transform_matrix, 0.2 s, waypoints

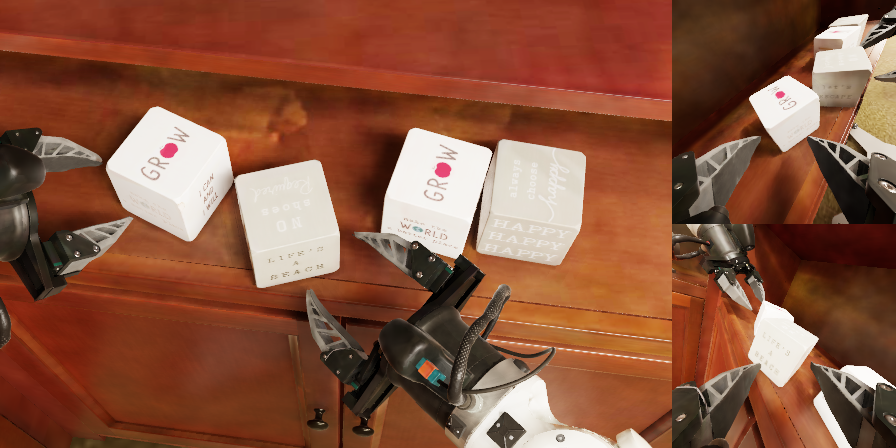R 461 30 41, 77 61 -19, 63 -66 42, 69. L 537 230 57, 47 -63 -61, -87 -43 -23, 65. Camera 172 52 681, 47 -3 -88, -6 -100 0
right matrix: -0.132 0.626 0.769 0.461 0.443 -0.657 0.610 0.030 0.887 0.421 -0.191 0.041; gripper: 0.069
left matrix: 0.122 -0.874 0.471 0.537 -0.643 -0.431 -0.633 0.230 0.756 -0.225 -0.615 0.057; gripper: 0.065

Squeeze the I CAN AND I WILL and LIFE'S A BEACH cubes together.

right matrix: -0.133 0.621 0.772 0.462 0.454 -0.655 0.605 0.033 0.881 0.431 -0.195 0.040
left matrix: 0.125 -0.879 0.460 0.538 -0.654 -0.421 -0.628 0.230 0.746 -0.223 -0.628 0.055; gripper: 0.064
